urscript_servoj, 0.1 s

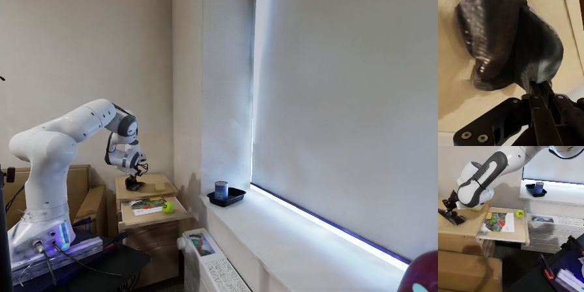R joints 3 61 29 -90 -19 178 13, 709 414 97, 39 49 -78, -35 86 37, 9. Camera -364 -844 524, 88 46 -13, 46 -89 2
servoj([0.0446, 1.0561, 0.5112, -1.5629, -0.3330, 3.1097, 0.2191])
rq_move(230)

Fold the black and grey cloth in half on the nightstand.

servoj([-0.1315, 1.0980, 0.6483, -1.6388, -0.3213, 3.1495, 0.1724])
rq_move(255)
